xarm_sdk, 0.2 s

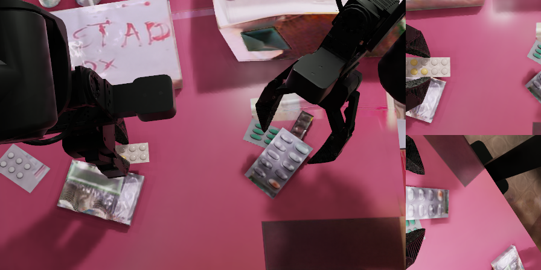R 403 -124 62, -46 29 -84, 61 79 -6, 80. L 393 127 55, 2 -17 -98, -99 -13 0, 31. Camera 156 -7 856, 32 1 -95, 3 -100 0
right.set_servo_cartesian([403.0, -124.0, 62.4, -176.0, -33.1, 140.3])
right.set_gripper_position(721)
left.set_servo_cartesian([392.9, 126.9, 54.8, -179.9, -10.2, -82.7])
left.set_gripper_position(282)

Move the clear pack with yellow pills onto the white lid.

right.set_servo_cartesian([403.1, -124.0, 62.4, -176.0, -33.1, 140.4])
right.set_gripper_position(717)
left.set_servo_cartesian([418.1, 116.9, 52.0, -179.3, -9.7, -89.8])
left.set_gripper_position(222)
